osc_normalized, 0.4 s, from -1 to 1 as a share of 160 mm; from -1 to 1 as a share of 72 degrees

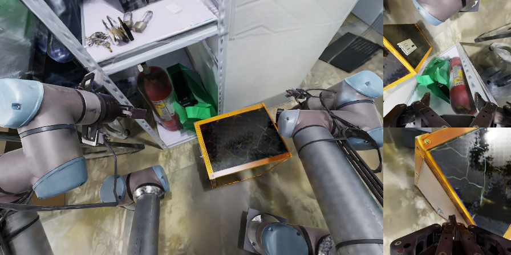R 416 -267 381, -3 42 -91, 14 90 41, 0. L 262 230 606, 49 -2 -87, 3 100 -1, 88. Camera 58 -90 1048, 37 23 -90, 26 -96 -14

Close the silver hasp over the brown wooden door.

[0.008, -0.014, 0.142, 0.000, 0.000, 0.000, 1.00, 0.000, 0.000, 0.000, 0.000, 0.000, 0.000, -1.00]
